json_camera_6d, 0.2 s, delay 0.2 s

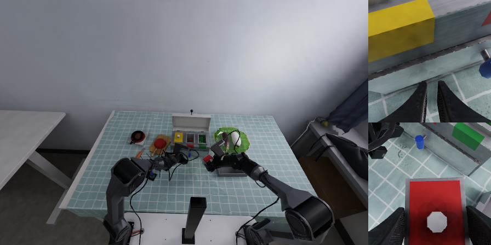R 145 213 800, -36 26 90, 79 -43 44, 60. L -29 212 938, 23 8 97, 93 29 -24, 11. Camera 865, 2 -70 -71
{"right": {"position": [0.145, 0.213, 0.800], "rotation": [-0.498, -0.865, 0.058, 0.791, -0.426, 0.439], "gripper": 0.060}, "left": {"position": [-0.029, 0.212, 0.938], "rotation": [0.300, -0.954, 0.009, 0.927, 0.289, -0.241], "gripper": 0.011}}

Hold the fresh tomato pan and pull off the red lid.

{"right": {"position": [0.145, 0.213, 0.800], "rotation": [-0.500, -0.864, 0.058, 0.790, -0.427, 0.439], "gripper": 0.054}, "left": {"position": [-0.029, 0.258, 0.882], "rotation": [0.314, -0.949, -0.003, 0.918, 0.305, -0.254], "gripper": 0.014}}
